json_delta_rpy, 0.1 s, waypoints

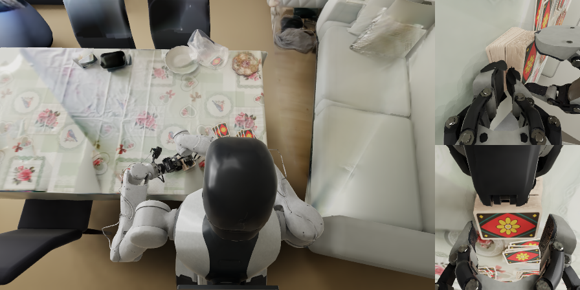R 337 197 35, -4 9 -100, 88 48 1, 90. L 318 232 18, 39 -72 -57, 27 -50 82, 0. Camera -16 34 1228, 35 0 -94, 1 -100 0

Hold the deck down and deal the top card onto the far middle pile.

{"right": {"position": {"x": -0.4, "y": -0.2, "z": -0.7}, "rotation": {"roll": -0.1, "pitch": 0.1, "yaw": 0.2}, "grip": 0.70}, "left": {"rotation": {"roll": 0.2, "pitch": 0.0, "yaw": 0.4}}}
